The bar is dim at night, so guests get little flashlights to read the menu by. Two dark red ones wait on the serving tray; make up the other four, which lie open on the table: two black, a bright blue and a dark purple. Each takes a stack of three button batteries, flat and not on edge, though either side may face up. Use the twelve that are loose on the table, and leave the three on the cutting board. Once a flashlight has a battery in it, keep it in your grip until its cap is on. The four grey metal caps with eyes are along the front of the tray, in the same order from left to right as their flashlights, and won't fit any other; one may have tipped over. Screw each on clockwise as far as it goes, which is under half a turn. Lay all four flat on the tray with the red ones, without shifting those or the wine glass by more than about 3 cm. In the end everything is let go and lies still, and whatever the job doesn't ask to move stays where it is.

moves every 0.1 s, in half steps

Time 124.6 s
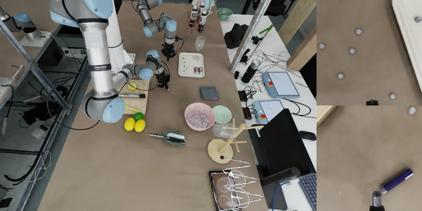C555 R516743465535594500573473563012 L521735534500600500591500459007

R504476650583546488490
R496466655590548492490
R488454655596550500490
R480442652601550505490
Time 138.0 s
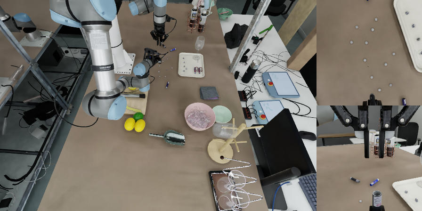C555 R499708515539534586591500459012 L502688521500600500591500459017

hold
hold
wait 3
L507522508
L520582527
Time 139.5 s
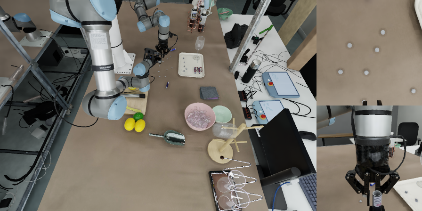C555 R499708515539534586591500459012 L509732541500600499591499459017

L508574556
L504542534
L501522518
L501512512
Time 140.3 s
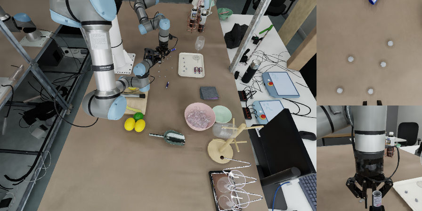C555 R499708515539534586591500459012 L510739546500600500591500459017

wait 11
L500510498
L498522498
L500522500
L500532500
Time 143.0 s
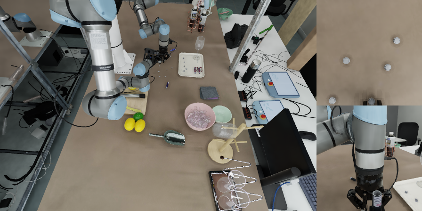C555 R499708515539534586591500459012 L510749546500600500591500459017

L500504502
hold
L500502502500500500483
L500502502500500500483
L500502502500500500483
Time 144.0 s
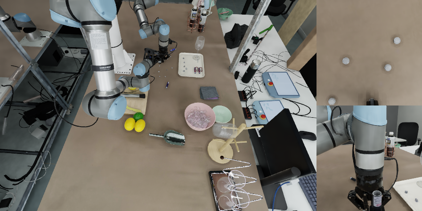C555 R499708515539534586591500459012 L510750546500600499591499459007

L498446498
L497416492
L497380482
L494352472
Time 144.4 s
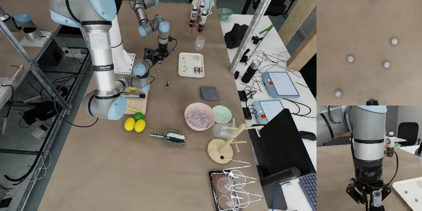C555 R499708515539534586591500459012 L509742546500600500591500459007

L489336455
L484328443
L487368453
L484370441
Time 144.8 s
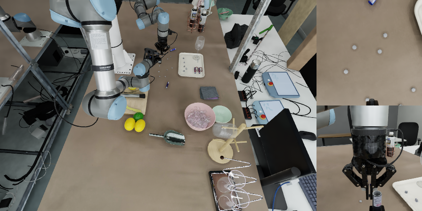C555 R499708515539534586591500459012 L508723540500600500591500459007

L479370429
L474364412
L469358398
L464360384
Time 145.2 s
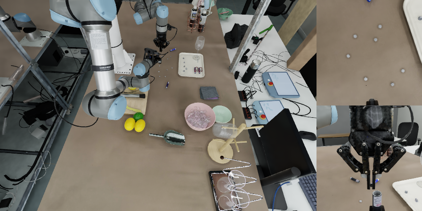C555 R499708515539534586591500459012 L505708531500600500591500459007

L470394408
L467398402
L470416410
L470422412
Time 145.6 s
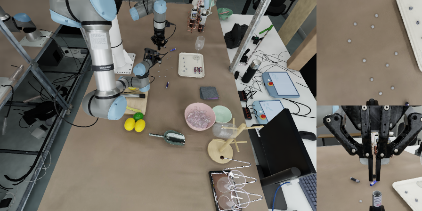C555 R499708515539534586591500459012 L502697520500600500591500459007

L478442433
L485460455
L490476475
L495486486
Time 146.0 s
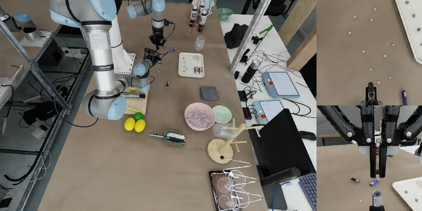C555 R499708515539534586591500459012 L499691513500600500591500459007

L497492492
hold
hold
L502504504
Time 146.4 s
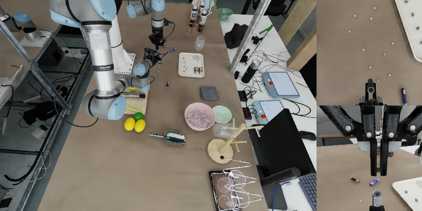C555 R499708515539534586591500459012 L498689511500600499591499459007

L502504506
L502504506
L502504504
L500504504
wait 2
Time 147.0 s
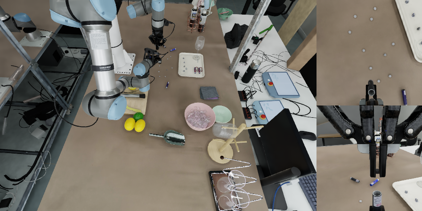C555 R499708515539534586591500459012 L499690512500600499591500459007

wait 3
L502514498
L502542500
L502558500
L500554502
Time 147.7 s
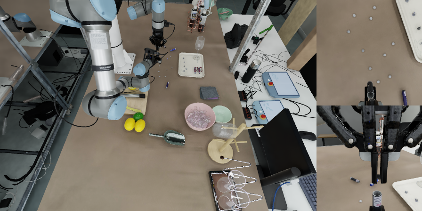C555 R499708515539534586591500459012 L499693512500600499591499459007

L498542500
L498526500
L498514500
L498508500
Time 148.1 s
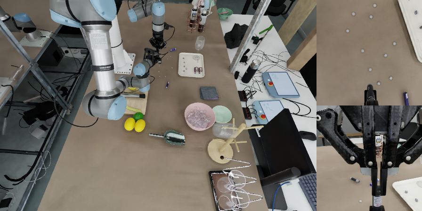C555 R499708515539534586591500459012 L499697512500600499591499459007

L496506500
L496504500
hold
hold
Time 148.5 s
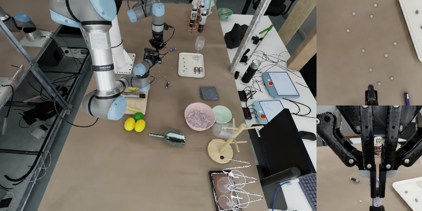C555 R499708515539534586591500459012 L499697512500600499591499459007

hold
hold
hold
L502500500500500500514
L502500502500500500510
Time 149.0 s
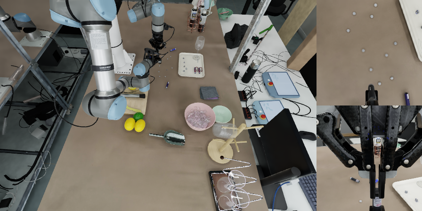C555 R499708515539534586591500459012 L499698512500600499591499459007

L502500500500500500510
L502500500500500500510
L502486500500500500508
L502472500
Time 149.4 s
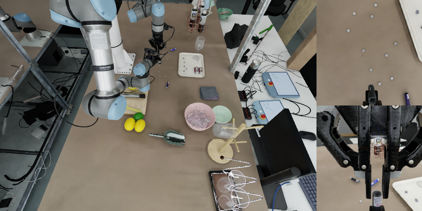C555 R499708515539534586591500459012 L499698512500600500591500459017

L500446536
L499420570
L496430566
L498450556
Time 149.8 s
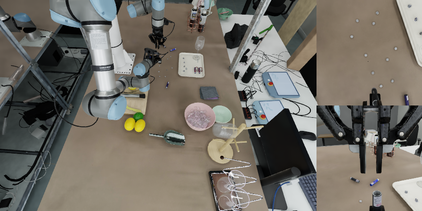C555 R499708515539534586591500459012 L498690518500600500591500459017

L498470534
L499484518
L501490508
L500494504
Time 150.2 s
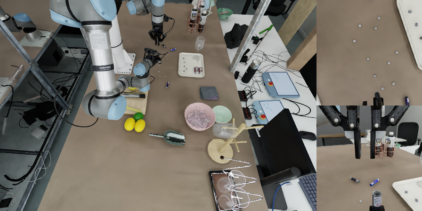C555 R499708515539534586591500459012 L498688521500600499591500459017

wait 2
L500502498
L500504496
L500504496
L500504496
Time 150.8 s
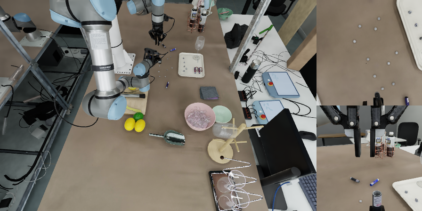C555 R499708515539534586591500459012 L498687521500600499591499459017

hold
hold
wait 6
L503522512
L505580540
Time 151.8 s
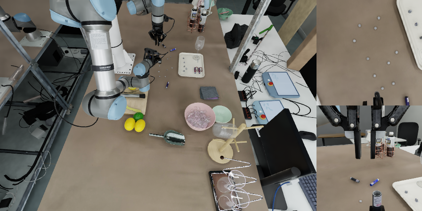C555 R499708515539534586591500459012 L498688521500600499591499459017

L506656584
L503728634
L500698620
L494716649
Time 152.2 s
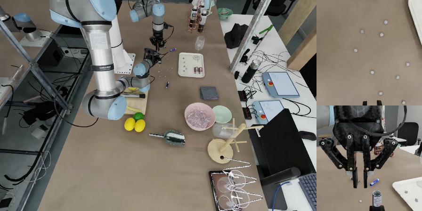C555 R499708515539534586591500459012 L499707531500600499591499459017

L488702657
L488654627
L487624609
L491578573
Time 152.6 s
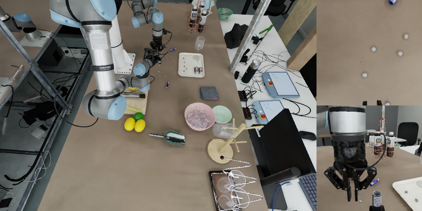C555 R499708515539534586591500459012 L498728547500600499591499459017

L495546546
L498526526
L499514514
L499506508
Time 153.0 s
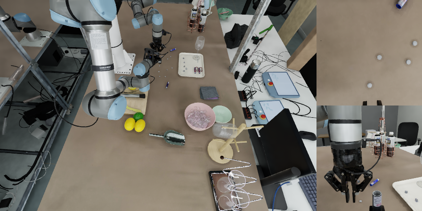C555 R499708515539534586591500459012 L497733552500600499591499459017

L500504506
L500502504
hold
hold
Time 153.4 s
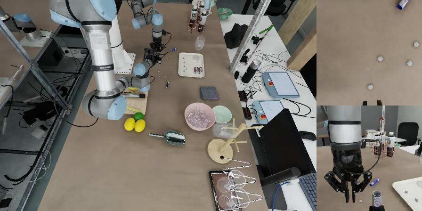C555 R499708515539534586591500459012 L497734553500600499591499459017

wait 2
L500512500
L500524500
L500524500
L500534502
L500538502
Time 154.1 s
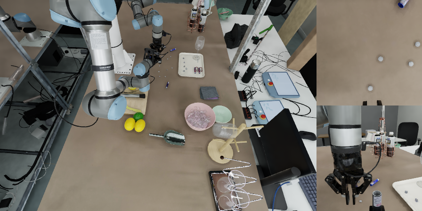C555 R499708515539534586591500459012 L497736552500600499591499459017

L498544502
L498548502
L498538502
L498540500
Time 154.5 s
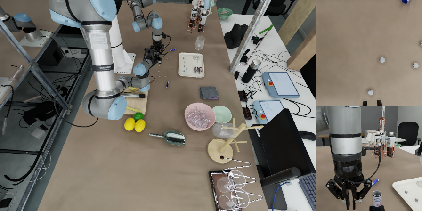C555 R499708515539534586591500459012 L497741553500600499591499459017

L500540500
L500540500
L500538500
L500536500
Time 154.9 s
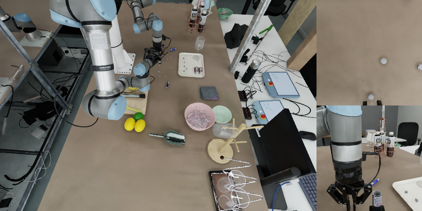C555 R499708515539534586591500459012 L497746553500600499591499459017

L500530502
L498524502
L498518500
L498516502
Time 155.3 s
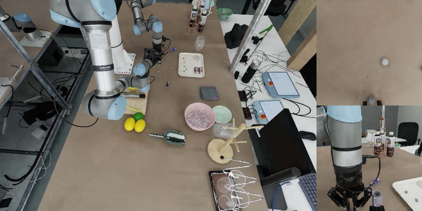C555 R499708515539534586591500459012 L497748553500600499591499459017

L498512500
L500508500
L500506500
hold
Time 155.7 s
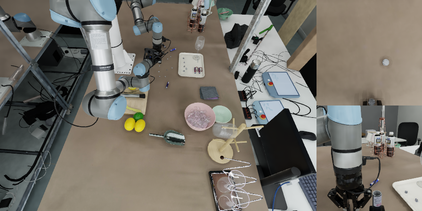C555 R499708515539534586591500459012 L497749553500600499591499459017

L500502500500500500483
L500502500500500500483
L500500500500500500483
hold
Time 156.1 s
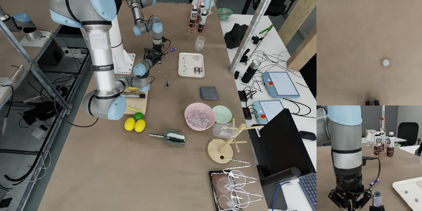C555 R499708515539534586591500459012 L497750553500600499591499459009

L500500500500500500490
L500500500500500500493
L500488500500500500493
L500476500500500500493
L500444494
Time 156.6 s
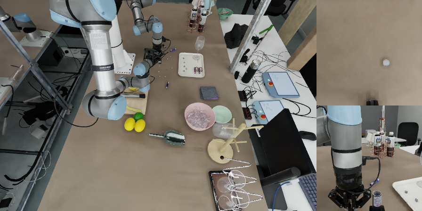C555 R499708515539534586591500459012 L497749553500600499591499459007

L501414490
L502378476
L503352462
L504336442
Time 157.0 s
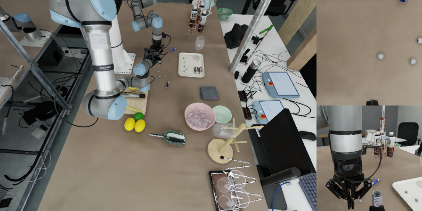C555 R499708515539534586591500459012 L497736550500600500591500459007

L505330427
L504368440
L505374427
L505376418
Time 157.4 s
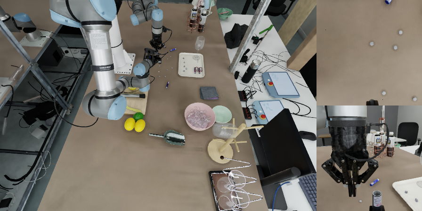C555 R499708515539534586591500459012 L497721543500600500591500459007

L507370397
L508364381
L506394405
L507398399
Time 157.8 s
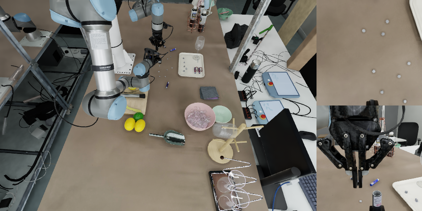C555 R499708515539534586591500459012 L498705529500600499591499459007

L507400391
L507408393
L507416395
L505438424
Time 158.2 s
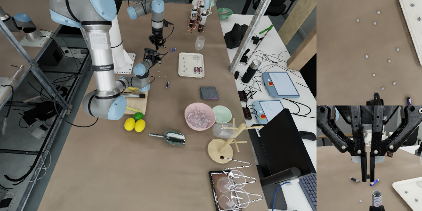C555 R499708515539534586591500459012 L498694517500600499591499459007

L505458452
L504476474
L503486488
L504492496
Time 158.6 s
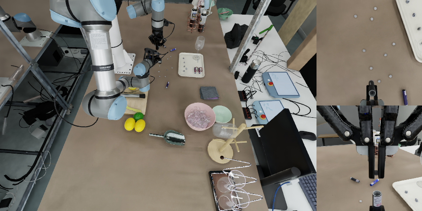C555 R499708515539534586591500459012 L498691512500600499591499459007

L502496498
hold
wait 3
L500516500
L500544500
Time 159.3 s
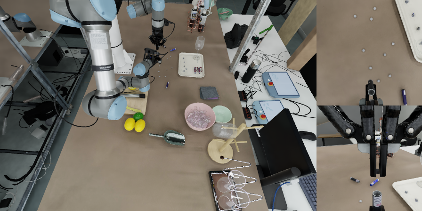C555 R499708515539534586591500459012 L499690512500600499591499459007

L500560500
L500556502
L498544502
L498528502
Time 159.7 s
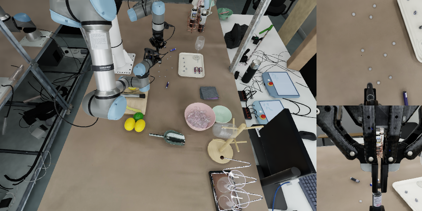C555 R499708515539534586591500459012 L499695512500600499591499459007

L496516502
L496510502
L496508502
L496506500
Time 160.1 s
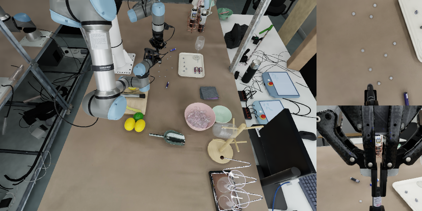C555 R499708515539534586591500459012 L499697512500600499591499459007

L498504500
hold
hold
hold
hold
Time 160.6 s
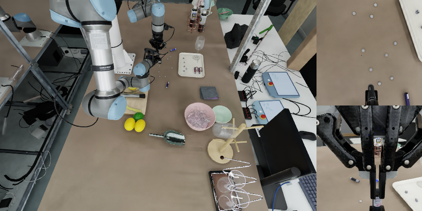C555 R499708515539534586591500459012 L499698512500600499591499459007

L500498500500500500514
L500498500500500500510
L500498500500500500510
L500498500500500500510
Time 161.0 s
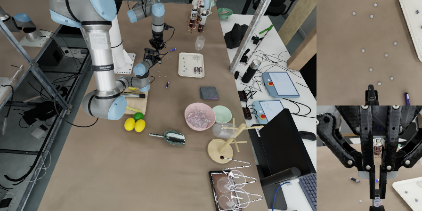C555 R499708515539534586591500459012 L499698512500600499591499459014

L500478500500500500508
L500456500
L500418498
L502384498
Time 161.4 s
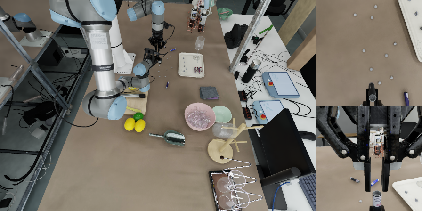C555 R499708515539534586591500459012 L498695512500600500591500459017

L502400498
L502424500
L502454500
L502476500
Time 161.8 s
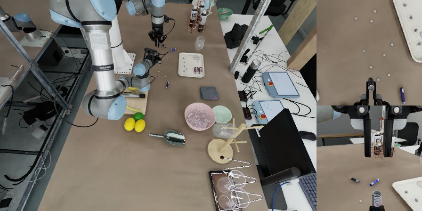C555 R499708515539534586591500459012 L498684512500600500591500459017

L502486498
L502492498
L502494498
hold
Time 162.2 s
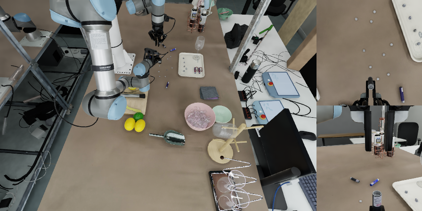C555 R499708515539534586591500459012 L499683512500600500591500459017

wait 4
L500504500
L504506498500494500500
L512512495500486500500
L520520493502476500500
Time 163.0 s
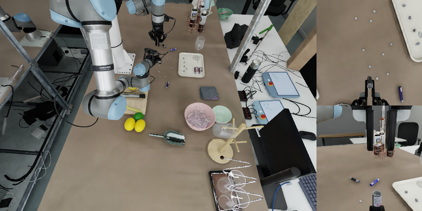C555 R499708515539534586591500459012 L499683512500600499592499461017

L529528490502466500500
L539536485502456500500
L547542483500446500500
L555548480500438500500
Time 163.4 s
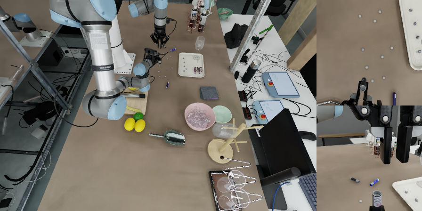C555 R499708515539534586591500459012 L503687510501600500597499477017

L563554482500430500500
L571560481502424500500
L577566483502418500500
L581570487502412500500
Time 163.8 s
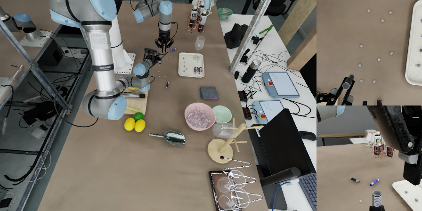C555 R499708515539534586591500459012 L510693508501600500600499503017

L585574488500406500500
L590576494500404498500
L594578498500400498500
L596580502500400498500
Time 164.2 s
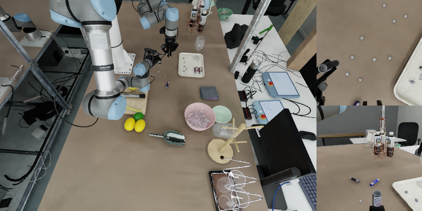C555 R499708515539534586591500459012 L522703507501600501589499546017

L597580508500398500500
L597580512500398500500
L595578516500400500500
L594576520500402500500
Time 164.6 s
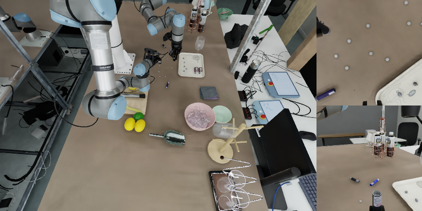C555 R499708515539534586591500459012 L533712508501600501562499578017

L590574524500404500500
L586570526500408500500
L582566529500412500500
L576562531500418500500
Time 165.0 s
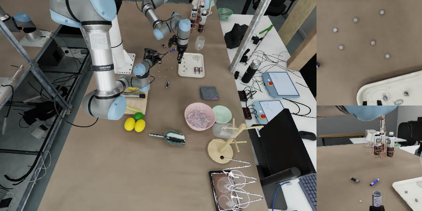C555 R499708515539534586591500459012 L543720510500600501532499595017

L570556531498426500500
L562550530498434500500
L554544528498442500500
L546536525500450500500
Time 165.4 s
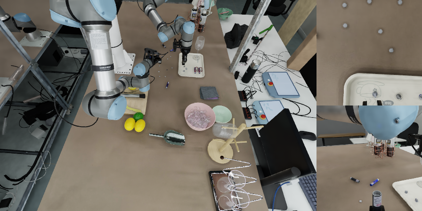C555 R499708515539534586591500459012 L551727514500600501500499600017

L537528520500460500500
L527520514500470500500
L517512509500482500500
L510506505500490500500
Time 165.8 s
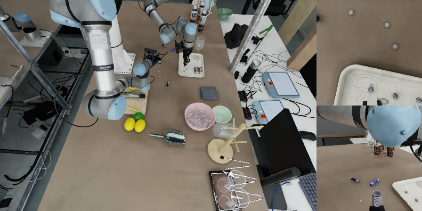C555 R499708515539534586591500459012 L555730516500600501487499599017

L506504504
L504502502
hold
hold
